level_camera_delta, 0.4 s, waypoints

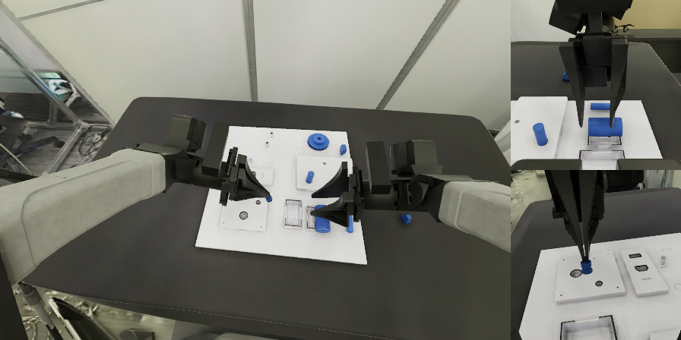R 117 451 194, -94 29 18, 21 8 97, 42. L 1 420 207, 97 23 -11, -11 0 -99, 1. Camera 515, -4 84 54, 100 4 0

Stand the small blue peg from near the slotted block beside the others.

R475482503510489505499 L500500500500500500499
